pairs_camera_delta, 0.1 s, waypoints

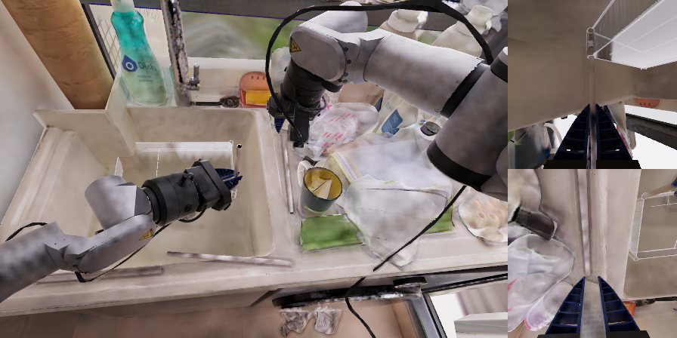R 81 -109 659, -12 40 91, -99 -6 -11, 21. L -41 16 606, 62 -21 75, -61 -74 30, 8. Camera 507, 12 -54 -83

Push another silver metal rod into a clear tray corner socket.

R: position x=+0 y=+0 z=+0 rotation rx=-0.1 ry=+0.3 rz=+0.0 grip=+1 | L: position x=-7 y=+11 z=+9 rotation rx=-0.3 ry=-0.5 rz=+0.1 grip=-8
